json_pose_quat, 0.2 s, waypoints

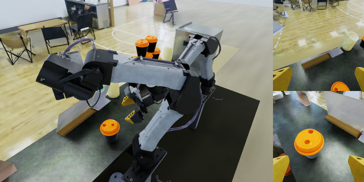R 181 224 140, 55 71 -43, 79 -62 -1, 93. L 258 379 342, 83 -34 -45, -37 -93 1, 93. Camera -196 606 663, 51 -61 -61, -77 -64 0
{"right": {"position": [0.181, 0.224, 0.140], "rotation": [0.236, -0.763, -0.368, -0.477], "gripper": 0.093}, "left": {"position": [0.258, 0.379, 0.342], "rotation": [0.106, 0.836, -0.159, 0.515], "gripper": 0.093}}

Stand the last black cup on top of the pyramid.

{"right": {"position": [0.168, 0.242, 0.121], "rotation": [0.239, -0.757, -0.392, -0.465], "gripper": 0.094}, "left": {"gripper": 0.094}}
